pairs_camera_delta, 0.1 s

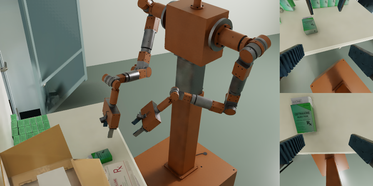R -175 202 1794, -20 85 49, -34 -53 78, 88. L -25 194 1808, -71 61 34, -10 -57 82, 88. Base. Camera 1303, 0 -83 -56

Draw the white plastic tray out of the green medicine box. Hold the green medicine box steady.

R: position x=+0 y=+0 z=+0 | L: rotation rx=-0.1 ry=+0.0 rz=+0.1 | base forward=+10 left=-1 turn_left=+0.4
